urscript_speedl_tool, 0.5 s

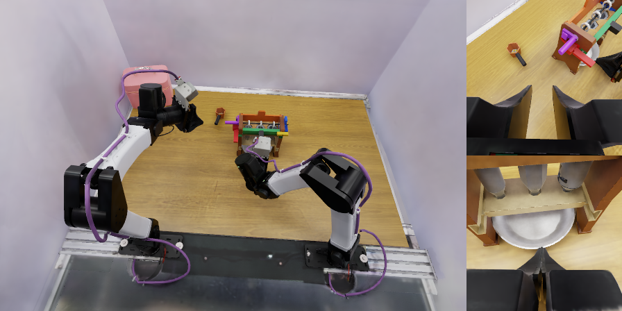R 113 816 513, 17 34 92, 98 -3 -17, 0. L -113 640 567, 72 37 59, 64 0 -77, 30. Camera 843, 1 84 54, 100 -2 0

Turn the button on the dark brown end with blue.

speedl(in_tool([0.000, 0.000, 0.000, -0.01, 0.01, 0.01]), a=5) # right
rq_move(255) # right
speedl(in_tool([0.000, 0.000, 0.000, 0.00, 0.00, 0.00]), a=5) # left
rq_move(167) # left
